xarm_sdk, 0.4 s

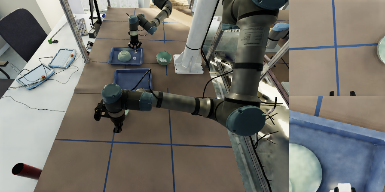R 513 -103 71, -2 10 -99, -97 -24 0, 21. L 525 790 249, 3 0 -100, -6 -100 0, 29. Camera 382 1126 999, 2 -59 -81, -100 -3 0
right.set_servo_cartesian([513.3, -103.2, 70.9, -180.0, 5.9, -76.1])
right.set_gripper_position(207)
left.set_servo_cartesian([524.7, 790.0, 249.5, 179.9, -1.5, -3.4])
left.set_gripper_position(285)

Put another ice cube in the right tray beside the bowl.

right.set_servo_cartesian([512.8, -102.4, 47.2, -179.9, 5.9, -76.0])
right.set_gripper_position(1)
left.set_gripper_position(287)
